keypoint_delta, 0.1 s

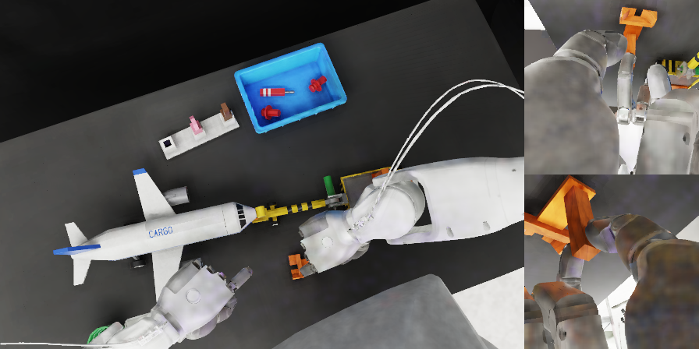R 113 940 28, 1 99 -13, 99 1 14, 10, tips -38 -90 191, -35 -106 191, -19 -80 96, 0 -82 92, 20 -87 81. L -44 863 -20, 33 94 10, 38 -23 90, 26, tips -43 83 195, -40 115 196, -17 78 100, 1 80 93, 21 83 84. Camera 998, 0 98 20, 100 0 0

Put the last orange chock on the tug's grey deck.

R503487501508500504488500500l500500500 L500500500501499504498501496t500501500i500499500m500500500
